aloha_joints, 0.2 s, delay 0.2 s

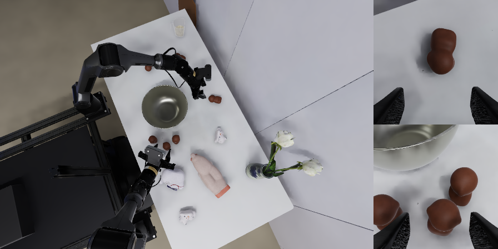R joints 56 97 -23 23 -32 -15, 223 -32 79, 54 54 -65, 71 -70 0, 56. L joints -10 127 -91 -35 32 39, 509 147 78, 40 -36 -84, -45 -88 16, 62. Camera 279 -163 953, 10 21 -97, 91 -41 0
[-0.181, 2.214, -1.581, -0.602, 0.567, 0.686, 0.62, 0.979, 1.699, -0.407, 0.399, -0.552, -0.266, 0.56]

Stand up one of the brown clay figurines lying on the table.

[-0.225, 2.236, -1.593, -0.545, 0.480, 0.794, 0.62, 0.980, 1.705, -0.411, 0.402, -0.549, -0.271, 0.57]
